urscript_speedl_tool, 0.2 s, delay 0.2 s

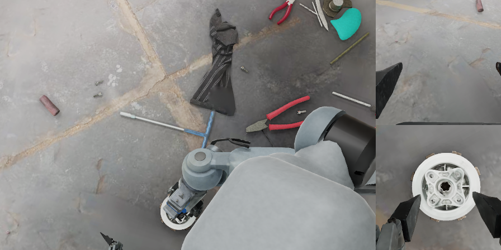R -20 1367 86, -18 96 -23, -75 1 66, 63. L -258 1219 -23, -58 58 58, 70 -1 71, 101. Camera 1453, 0 97 24, 100 0 0

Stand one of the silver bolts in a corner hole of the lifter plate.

speedl(in_tool([-0.088, 0.029, -0.089, 0.39, 0.62, -0.14]), a=5) # right
rq_move(94) # right
speedl(in_tool([0.000, 0.000, 0.000, 0.00, 0.00, 0.00]), a=5) # left
rq_move(0) # left
